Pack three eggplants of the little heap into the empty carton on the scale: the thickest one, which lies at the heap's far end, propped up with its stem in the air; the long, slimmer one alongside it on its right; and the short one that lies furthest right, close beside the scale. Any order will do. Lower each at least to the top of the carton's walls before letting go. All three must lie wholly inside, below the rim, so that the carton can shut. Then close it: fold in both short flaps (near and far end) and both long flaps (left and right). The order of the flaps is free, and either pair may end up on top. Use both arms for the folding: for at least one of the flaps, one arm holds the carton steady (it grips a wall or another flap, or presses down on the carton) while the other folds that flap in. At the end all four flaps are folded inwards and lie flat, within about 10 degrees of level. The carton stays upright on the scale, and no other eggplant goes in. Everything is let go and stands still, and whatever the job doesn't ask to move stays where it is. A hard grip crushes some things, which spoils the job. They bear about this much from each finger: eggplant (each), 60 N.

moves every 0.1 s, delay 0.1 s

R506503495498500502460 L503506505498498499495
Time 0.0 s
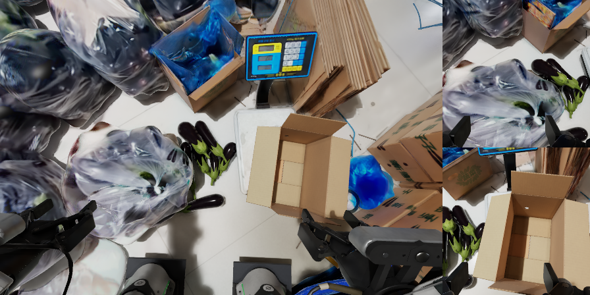C581 R554604231499587549600503495088e537556079 L422602236502587549600500496089e438554086

R512506490496500504460 L507511511497497499495
R524512481493501509460 L514521523494494498495
R531515475491501511460 L518527530493492497500
R540520469489501514460 L522536538490490496500
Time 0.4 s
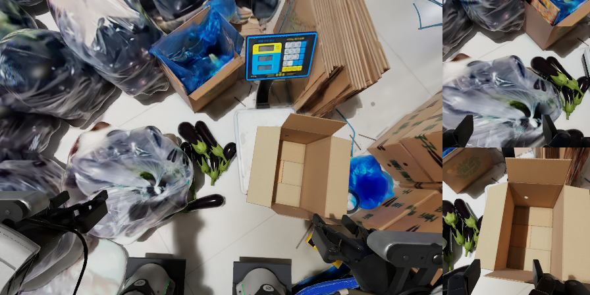C581 R560608225492590543599512493061e537556079 L426609242501590543600498503084e438546095

R545522466488501515460 L523539541490489496500
R548523464487501516460 L524541542489489496500
R547522465486501516463 L523540541489488496500
R543521468487501515472 L522541539489488495500
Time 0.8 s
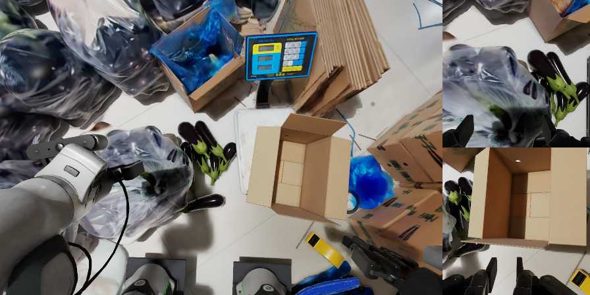C581 R577617209471591528593534487022e540550084 L436626257500596528598494520083e438530124

R542520470488501514482 L523543539489489496500
R531515477491500511491 L521546536489489496500
R524510482493500508500 L521545536489488496500
R513505491496500504500 L520546535489488496500
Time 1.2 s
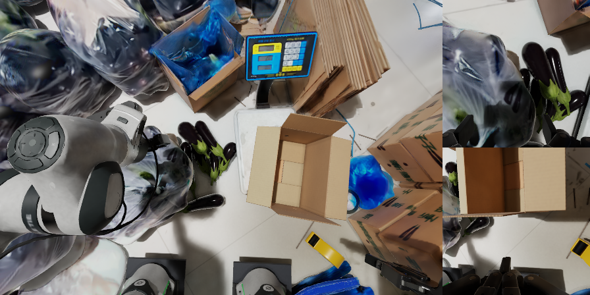C581 R592625196454588515585548479000e547541096 L447646272503599511592493537083e436527158

R508503495498500503500 L521547534489489496500
R502500499 L521549532489489496500
L520549531489489496500
L518547530489489496500
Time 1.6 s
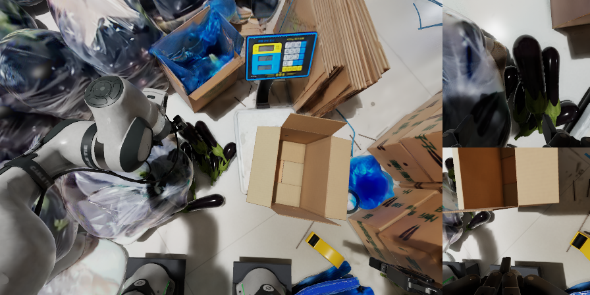C581 R595626194451586513583551478000e550540099 L456667284509600496584495554083e432537188

L517545529490490496500
L514534522492492497500
L510524516494494498500
L505510509497497499500
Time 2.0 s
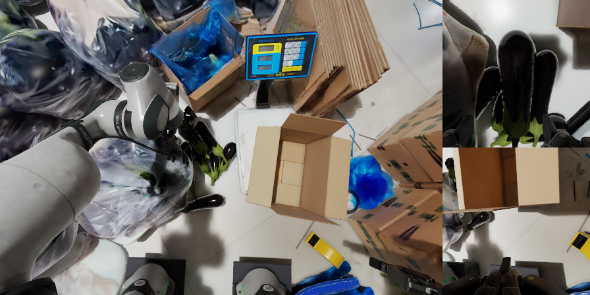C581 R595626194451586513583551478000e550539099 L463685294514598484576500565083e431552207

L503505505498498500500
L501502501
hold
hold
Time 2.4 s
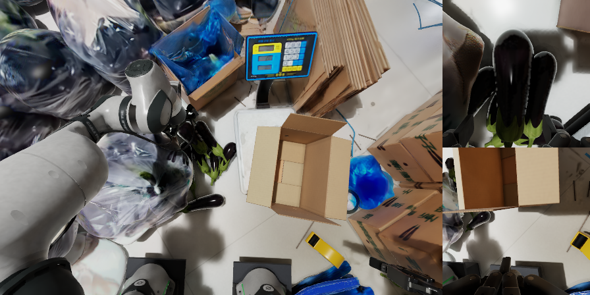C581 R595626194451586513583551478000e550539099 L465687295515597482574501567083e432556211

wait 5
L502511499
L503523498
L504537497
L504542496
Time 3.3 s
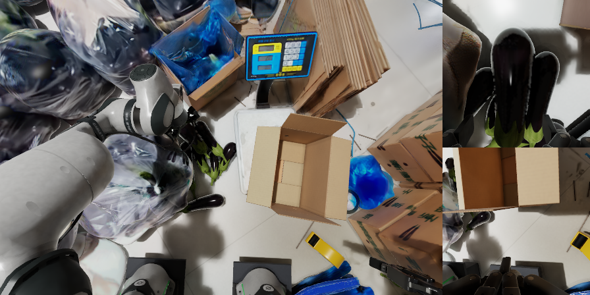C581 R595626194451586513583551478000e550539100 L465694294515597481574502567083e433559213

L505539495
L506536495
L504527496
L502520497
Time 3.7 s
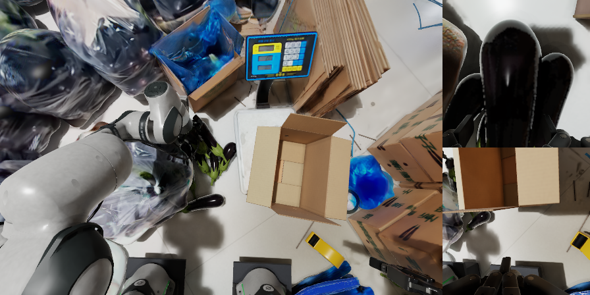C581 R595626194451586513583551478000e550539100 L468710292515597481574501567083e434567218

L501515499
L502515499
L502509500
L500502500
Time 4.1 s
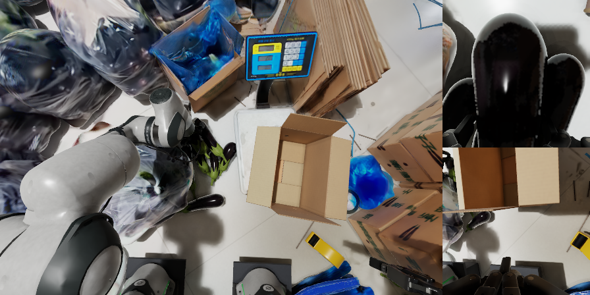C581 R595626194451586513583551478000e550539100 L469717291515597481574501567083e435571220

L499497501
hold
hold
hold
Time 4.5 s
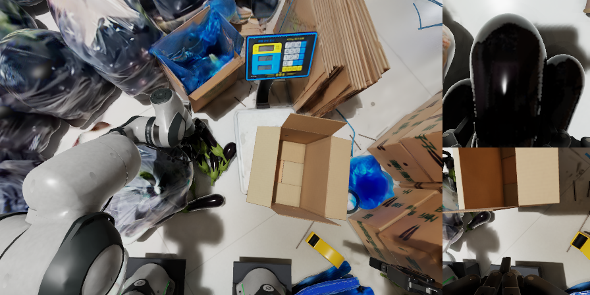C581 R595626194451586513583551478000e550539100 L469717291515597481574501567083e435571220

L500500499500500500460
L500499500500500500460
L500499500500500500460
L500499500500500500460
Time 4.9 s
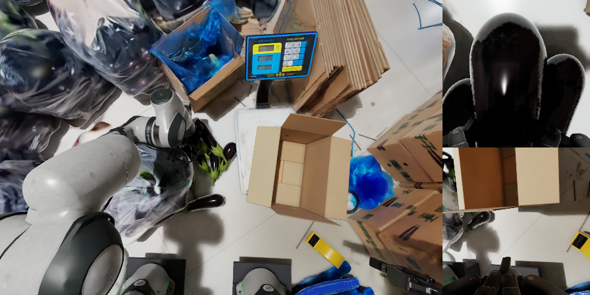C581 R595626194451586513583551478000e550539100 L469717291515597481574501567068e435571220

L500500499500500500460
L500500499500500500460
L500500499500500500460
hold
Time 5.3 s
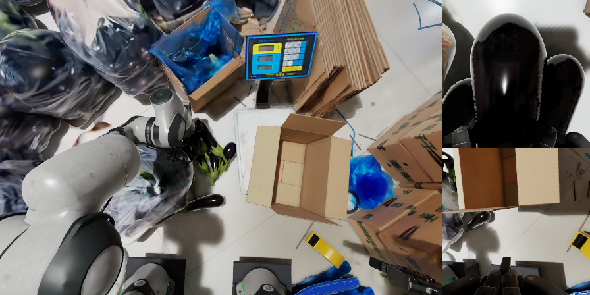C581 R595626194451586513583551478000e550539100 L469717291515597482574501567064e435570220

hold
L502490498
L503480497
L507464496
L509456496
L515451493501504499490
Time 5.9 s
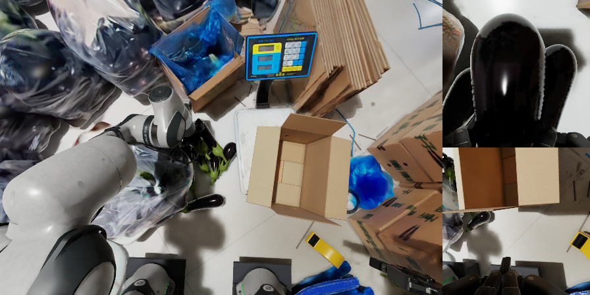C581 R595626194451586513583551478000e550539100 L470708289515597481574502567064e435564216

L520451491502508498490
L527448490503510497490
L529447489504511496490
L531446488504512496490
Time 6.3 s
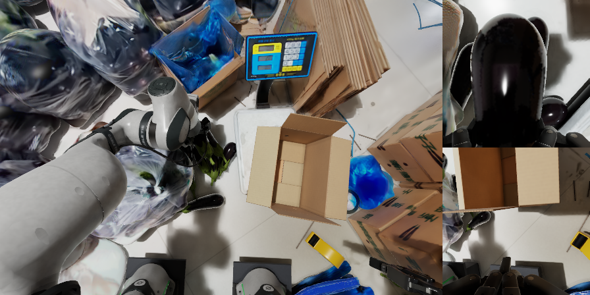C581 R595626194451586513583551478000e550539100 L479687285515597483582497557064e437551206

L531447488504512496490
L533449489504512496490
L536451489504512496490
L541456487503512497490
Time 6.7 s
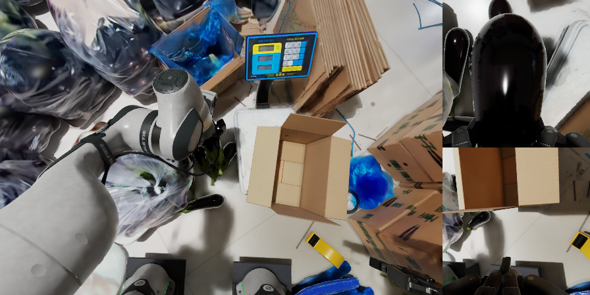C581 R595626194451586513583551478000e550539100 L493666279518597485591490540064e439541194

L545459487504512496490
L550465487504512496490
L552469487504512496490
L555474487503512496490
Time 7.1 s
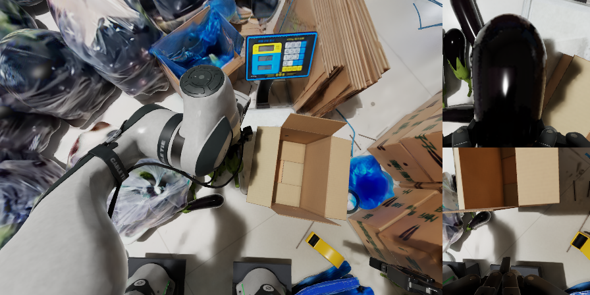C581 R595626194451586513583551478000e550539100 L512650271520597487596484522064e443537186

L557476488503512496490
L556478488503512496490
L557478489504512496490
L558481490504512496490
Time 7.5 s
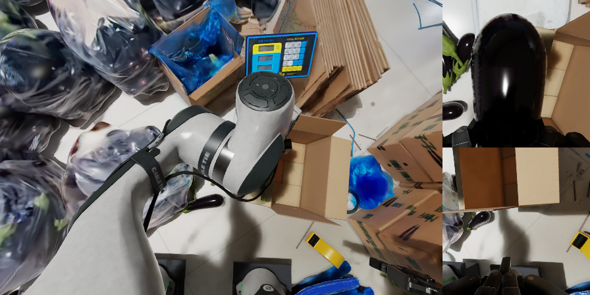C581 R595626194451586513583551478000e550539100 L535641263522597487597478502064e448537185

L559483490504512497490
L560489492502507498490
L560492493
L551496496
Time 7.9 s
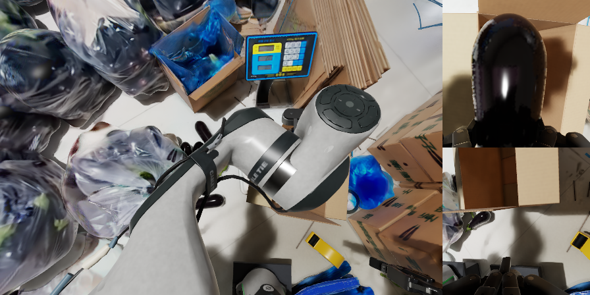C581 R595626194451586513583551478000e550539100 L560637256524596488596474488064e455541189

L543498498
L527498501
L518497502
L507496502
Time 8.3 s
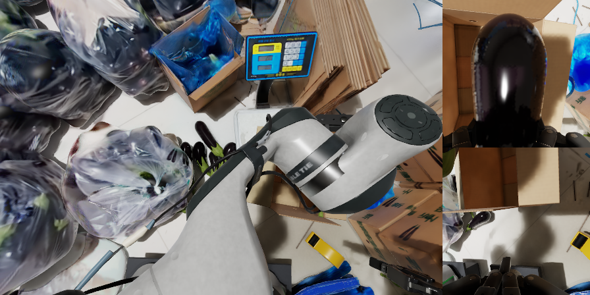C581 R595626194451586513583551478000e550539100 L575637254524596488596474488064e463548193

L503496502
L502497502
L502496502
L502496502
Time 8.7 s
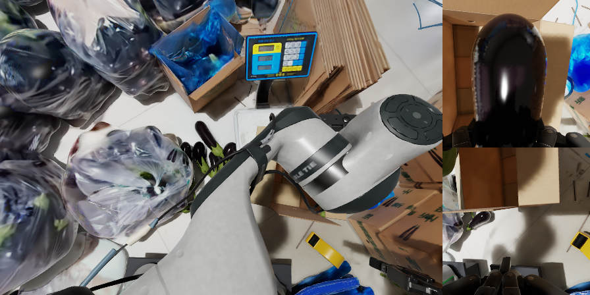C581 R595626194451586513583551478000e550539100 L576637254524596488596475489064e464548194

L502498501
L501499500
hold
hold
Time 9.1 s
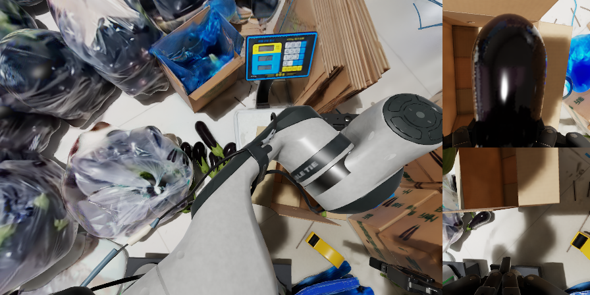C581 R595626194451586513583551478000e550539100 L576636254524596488596474489064e464549194

hold
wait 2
L500511500
L500522500
L501538501
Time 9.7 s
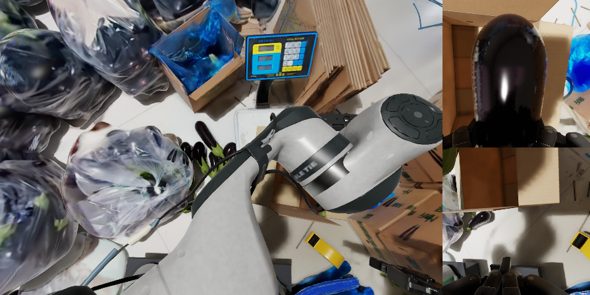C581 R595626194451586513583551478000e550539100 L576639254524596488596474489064e464549194

L502545501
L501546501
L501544501
L500543502
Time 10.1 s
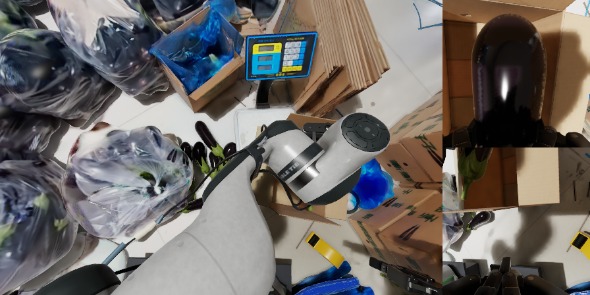C581 R595626194451586513583551478000e550539100 L576657254524596487596474489064e467554198

L500544501
L501545501
L501544501
L501537501
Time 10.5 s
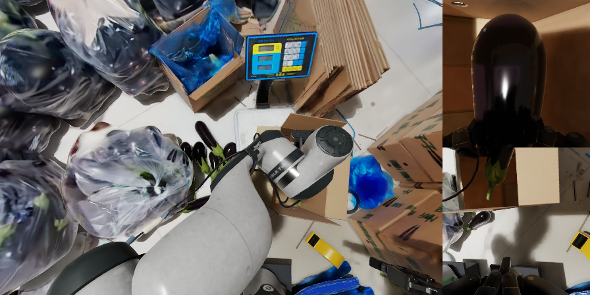C581 R595626194451586513583551478000e550539100 L576676254524596487596474489064e470561203

L501531501
L501523501
L500520501
L500517501
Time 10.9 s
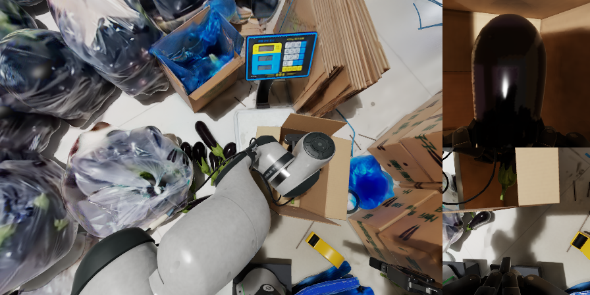C581 R595626194451586513583551478000e550539100 L576689254524596488596474489064e473568205

L501516501
L501508500501500500525
L501502500501500500525
L500498500501500500525
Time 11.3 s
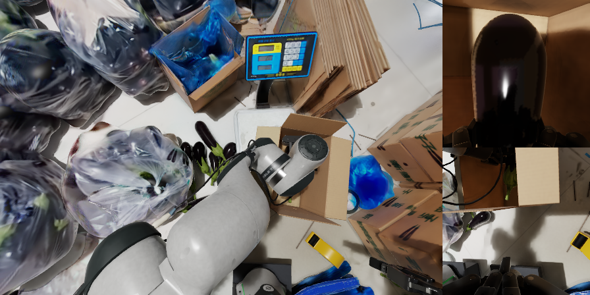C581 R595626194451586513583551478000e550539100 L577694254525596488596474489067e474571207

L499500500500500500519
L498503498500500500509
L498503498
hold
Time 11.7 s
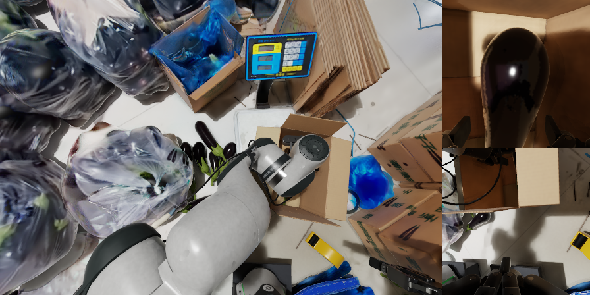C581 R595626194451586513583551478000e550539100 L577694254525596489596474489089e474570206

hold
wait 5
L500491500
L500481500
L499463500
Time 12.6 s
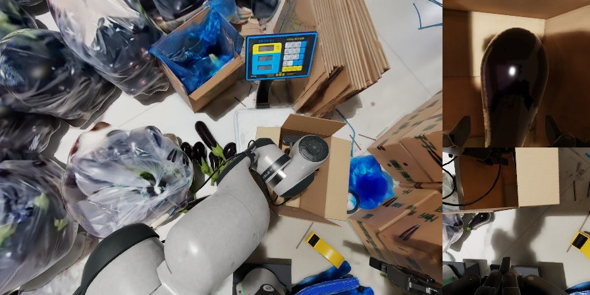C581 R595626194451586513583551478000e550539100 L577692254525596489596474489089e474569206

L499452499
L499442499
L499438498
L492439501499500500488
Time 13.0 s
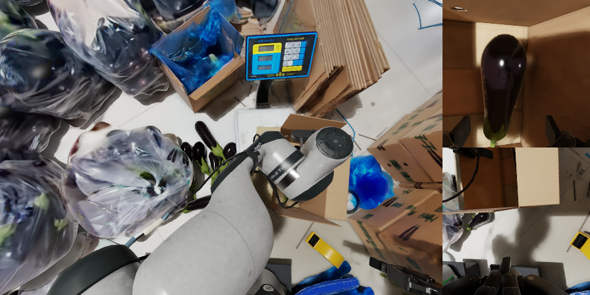C581 R595626194451586513583551478000e550539100 L577670255525596489596474489089e469558200

L485441503499500501488
L464465511501494503490
L448486516503489504500
L438506518503488504500
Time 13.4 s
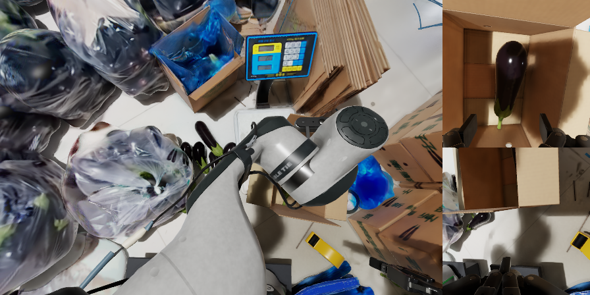C581 R595626194451586513583551478000e550539100 L566650259522597492597477494077e462548193

L440510518503489504500
L442510519504489504500
L442510519504489504500
L440510519504489504500
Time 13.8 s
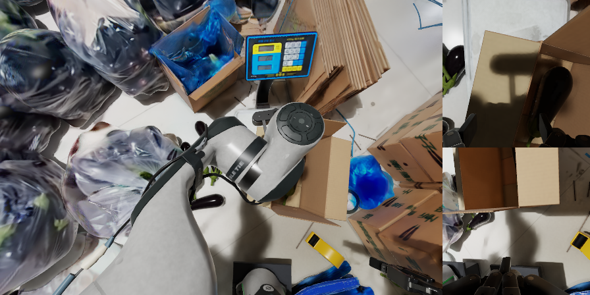C581 R595626194451586513583551478000e550539100 L540654268517599500598483511077e454541188

L440511520504489504500
L444518520504489504500
L447524520504489505500
L452534521504489505500
